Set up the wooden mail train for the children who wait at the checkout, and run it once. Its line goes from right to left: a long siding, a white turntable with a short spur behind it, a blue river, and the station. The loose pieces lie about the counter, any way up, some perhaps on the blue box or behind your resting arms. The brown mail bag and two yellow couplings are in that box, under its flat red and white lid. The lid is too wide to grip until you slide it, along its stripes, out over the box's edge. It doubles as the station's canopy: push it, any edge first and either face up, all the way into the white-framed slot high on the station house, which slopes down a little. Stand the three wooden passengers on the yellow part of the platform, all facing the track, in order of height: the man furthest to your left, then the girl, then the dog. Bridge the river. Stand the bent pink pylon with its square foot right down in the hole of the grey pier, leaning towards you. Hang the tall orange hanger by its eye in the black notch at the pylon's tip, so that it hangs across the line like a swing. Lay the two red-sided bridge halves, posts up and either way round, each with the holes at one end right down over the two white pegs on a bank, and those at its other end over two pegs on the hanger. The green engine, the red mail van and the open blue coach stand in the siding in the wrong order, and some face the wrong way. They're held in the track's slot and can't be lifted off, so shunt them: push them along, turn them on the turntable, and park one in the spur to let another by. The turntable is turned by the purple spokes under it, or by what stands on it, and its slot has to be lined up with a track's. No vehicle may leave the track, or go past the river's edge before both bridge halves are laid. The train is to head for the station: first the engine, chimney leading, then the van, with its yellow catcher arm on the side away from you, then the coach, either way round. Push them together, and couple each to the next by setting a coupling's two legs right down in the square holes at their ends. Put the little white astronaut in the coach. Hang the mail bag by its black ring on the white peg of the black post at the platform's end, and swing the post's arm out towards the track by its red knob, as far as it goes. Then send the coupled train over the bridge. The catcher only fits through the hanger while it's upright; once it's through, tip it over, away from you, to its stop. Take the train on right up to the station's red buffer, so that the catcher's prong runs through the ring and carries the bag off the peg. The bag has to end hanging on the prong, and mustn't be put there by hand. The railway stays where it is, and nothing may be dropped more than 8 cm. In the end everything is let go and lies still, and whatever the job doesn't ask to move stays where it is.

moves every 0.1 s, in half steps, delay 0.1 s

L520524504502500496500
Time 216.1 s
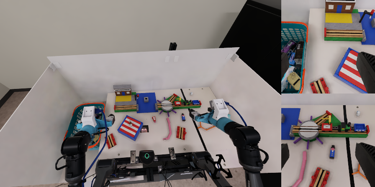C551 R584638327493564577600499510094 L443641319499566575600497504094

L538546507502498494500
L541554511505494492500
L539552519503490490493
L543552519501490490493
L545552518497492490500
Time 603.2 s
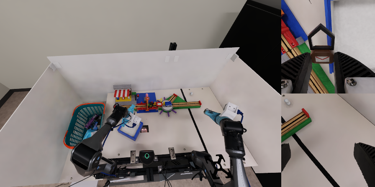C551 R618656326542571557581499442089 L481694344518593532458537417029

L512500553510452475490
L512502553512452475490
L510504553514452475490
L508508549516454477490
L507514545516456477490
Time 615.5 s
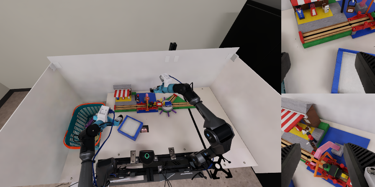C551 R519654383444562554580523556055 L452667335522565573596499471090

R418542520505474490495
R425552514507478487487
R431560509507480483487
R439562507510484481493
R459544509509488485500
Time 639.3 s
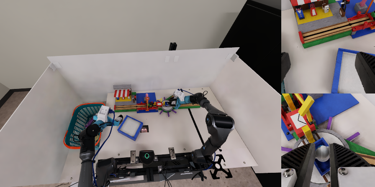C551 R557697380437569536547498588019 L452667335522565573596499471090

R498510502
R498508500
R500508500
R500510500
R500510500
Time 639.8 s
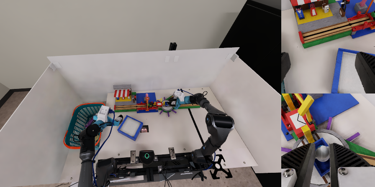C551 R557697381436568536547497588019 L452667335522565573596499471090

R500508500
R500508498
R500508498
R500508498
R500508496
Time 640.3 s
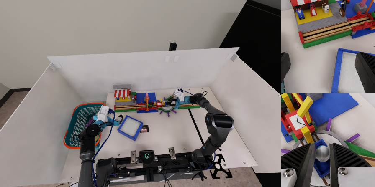C551 R557697381436567537548498588019 L452667335522565573596499471090

R500506496
R500506496
R500506496
R500506496
R500506496
R500506498
R500504498
R500504498
R500504498
R500504498
R500504498
R500504498
R500504498
R500504498
R500504498498500500520
R500504498498500500520
R502502498500500500513
R502488504
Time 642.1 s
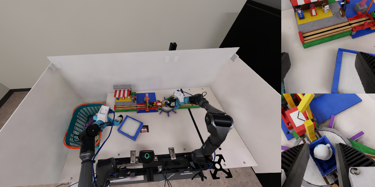C551 R557699380435568535547500588036 L452667335522565573596499471090

R500488504
R500488504
R500490504
R512478499
R525466494
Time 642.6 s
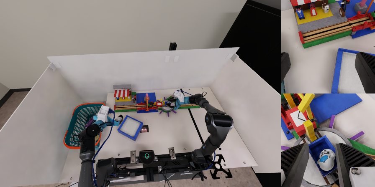C551 R557699380435568535547499588036 L452667335522565573596499471090

R541450485
R546434476
R529442482
R511456491
R500470500
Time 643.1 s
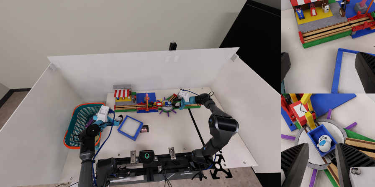C551 R565694376437569535548500588036 L452667335522565573596499471090

R496474504506498500500
R496474504506498500500
R496474504506498500500
R496478504
R498486504
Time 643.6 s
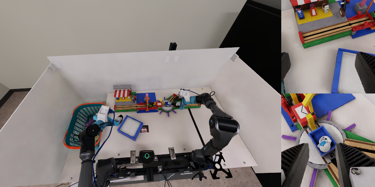C551 R565691377436568536548498588036 L452667335522565573596499471090

R498492502
hold
hold
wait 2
R502498498507496487500
R506496496512492471500
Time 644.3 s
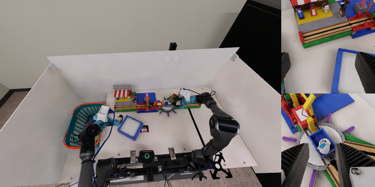C551 R565690377437568536547497588036 L452667335522565573596499471090

R512498497517490459494
R518500501520490455494
R522500504522492454493
R524500504522492454500
R524502504522492454495
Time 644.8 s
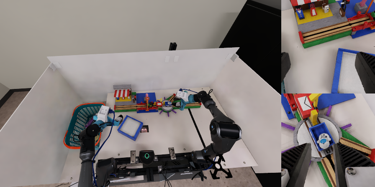C551 R566688375452579539535476591029 L452667335522565573596499471090

R524504500520492453500
R524508500520492453493
R524508502520492453495
R524510504522492454491
R522514504522492454493
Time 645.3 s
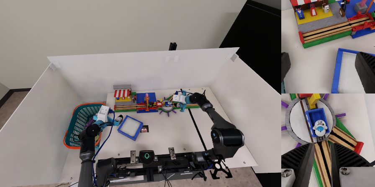C551 R569688374477585547514455588018 L452667335522565573596499471090

R520520506519494463482
R513522507516496473485
R509522507514496481500
R506520506511496487500
R505518508509496489500
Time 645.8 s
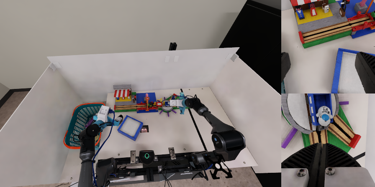C551 R572693373492584553500446584000 L452667335522565573596499471090

R505516508509496489500
R504518506509496489500
R502516506509498491500
R500510506506498494500
R498506506
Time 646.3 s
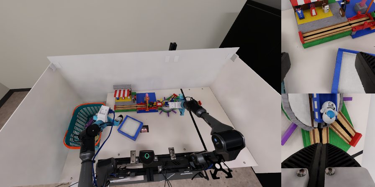C551 R573695373497583556496444582000 L452667335522565573596499471090

R498504506
R498504506
R498504506
R498504504
R498504502
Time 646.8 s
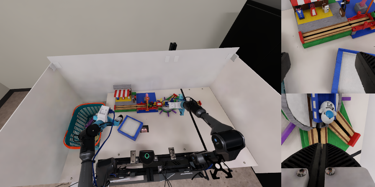C551 R573695374497582558495442581000 L452667335522565573596499471090

R500504500
R500504500
R500504500
hold
hold
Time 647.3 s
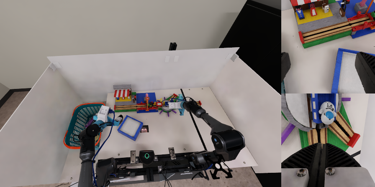C551 R573695374496582558495442581000 L452667335522565573596499471090

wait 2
R503522518
R505544535
R505544537
R503532532
R502518530
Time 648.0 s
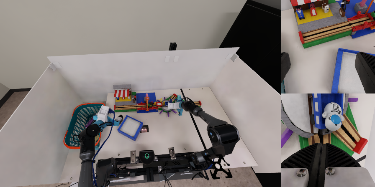C551 R573704378496583556494444582000 L452667335522565573596499471090

R502514530
R504504524
R505496516
R503490512
R503490510
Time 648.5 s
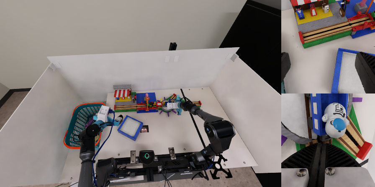C551 R573707380496583556494444582000 L452667335522565573596499471090

R489490509
R477490508
R466492503
R456494501504500502500
R454496498
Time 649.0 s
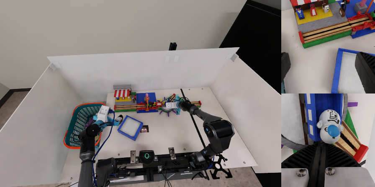C551 R569706381496581558495442581000 L452667335522565573596499471090

R452496498504502500500
R450496498504502500500
R452496498504502500500
R454496498504500500500
R456494499
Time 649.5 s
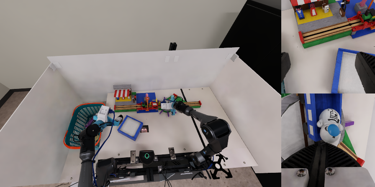C551 R559706381496580560495439579000 L452667335522565573596499471090

R454494496504500500500
R454494496506502500500
R454494498506502500500
R454494498
R454494498504502498500
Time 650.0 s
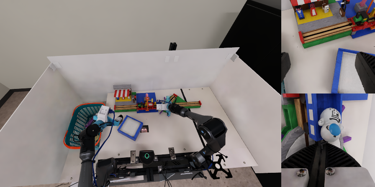C551 R550706380496578563495437578000 L452667335522565573596499471090

R454494498506502498500
R454494498506502498500
R454492500
R454492500506500500500
R456492499
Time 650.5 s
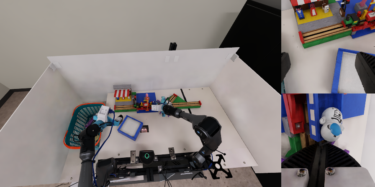C551 R541706379496576565495435576000 L452667335522565573596499471090

R470492500
R474492500
R476492502504502498500
R476492502
R478492500
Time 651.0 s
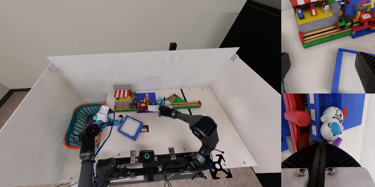C551 R534706379496575566495434575000 L452667335522565573596499471090

R480490500
R482490501
R482492501
R482492501
R484492499
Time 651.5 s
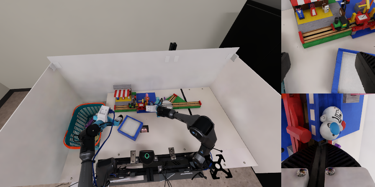C551 R530706379496574567494433574000 L452667335522565573596499471090

R490492499
R494494500
R496494500
R496496500
R496496498
R496494498
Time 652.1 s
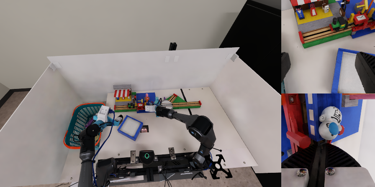C551 R529706379496574567494433574000 L452667335522565573596499471090

R498496498
hold
hold
hold
R506496500 L523506518502508506485
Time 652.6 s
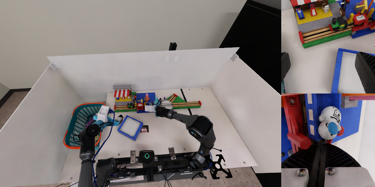C551 R529705379496574567495433574000 L452667335522565573596499471090

R510494499 L545512538503516512485
R514494499 L550512548505516514492
R513482487 L550512554507514515484
R512474477 L554512558507516517484
R512472471 L552506554507516515491
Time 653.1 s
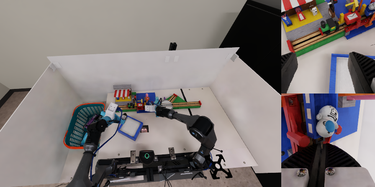C551 R529703378495574567496433574000 L463672343526567569590508458062

R510474469499498508514 L554504556507516515483
R515476467499498516509 L556506557507518515484
R514480471498498520505 L554506554509516515492
R506486478498496528507 L556506555509518515484
R503492486497496534508 L560506559509518515484
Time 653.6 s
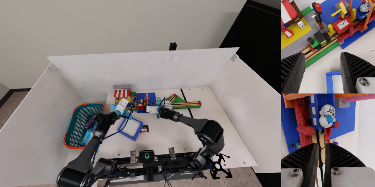C551 R529697372487573567502433574011 L475675353528569567582518446040

R503496488497498534505 L556504555507518515491
R501496490499498536511 L558504555507518515483
R499496488499498536510 L560506557507518515484
R499496490497498534505 L556506555509518513492
R499494490497496534510 L556504553509518513484
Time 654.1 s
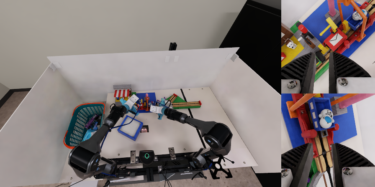C551 R529697370469569565518437575025 L488679364530571564571527436016

R501494490497496532510 L552502550509518513484
R501494490498498528506 L549500546507518513500
R501494492498498524500 L539500537507514511500
R499492490497500532510 L524498522506510506500
R499492486495500542510 L509496507504504504500
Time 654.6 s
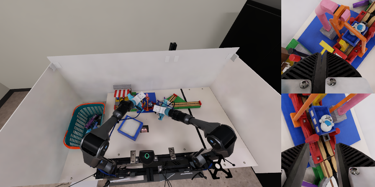C551 R528696368456563564529443577039 L497681373532571562562533429000

R499492484494498548515 L502494502
R497490484492500552510 L500492502
R495488482492500552515 L500492502
R495490482490500551511 L500492502
R497494482488500551515 L500492502
